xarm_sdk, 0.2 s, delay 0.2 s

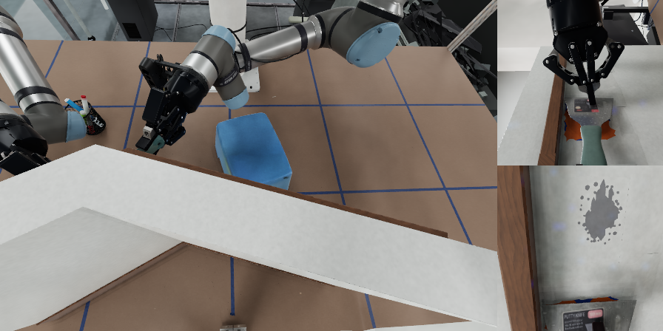R 694 -264 349, 66 73 -20, -15 -13 -98, 0. L 603 -149 359, 90 -43 -5, -4 3 -100, 26. Camera 803 9 703, -41 7 -91, 6 100 5
right.set_servo_cartesian([693.9, -264.0, 349.1, -101.3, 1.6, -42.4])
right.set_gripper_position(4)
left.set_servo_cartesian([602.7, -149.0, 358.8, -92.7, 0.9, -115.8])
left.set_gripper_position(255)

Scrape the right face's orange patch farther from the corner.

right.set_servo_cartesian([677.9, -232.0, 349.6, -101.3, 1.6, -42.4])
right.set_gripper_position(0)
left.set_servo_cartesian([586.7, -116.9, 358.0, -92.8, 1.0, -115.8])
left.set_gripper_position(5)
